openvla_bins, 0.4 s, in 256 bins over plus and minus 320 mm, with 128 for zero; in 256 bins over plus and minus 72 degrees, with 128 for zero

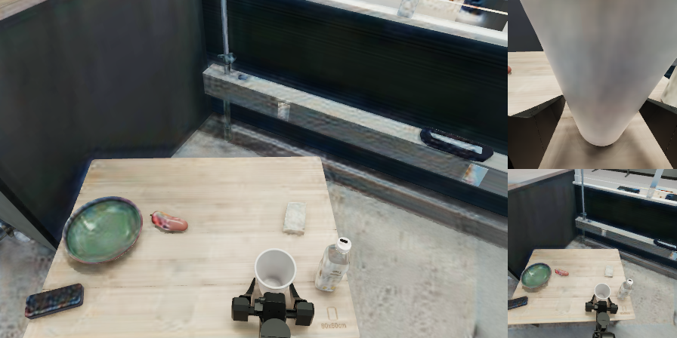R 46 288 803, 6 -59 80, 100 6 -2, 86. Camera 841, 3 -65 -76

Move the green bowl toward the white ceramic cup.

128 129 124 128 128 128 255
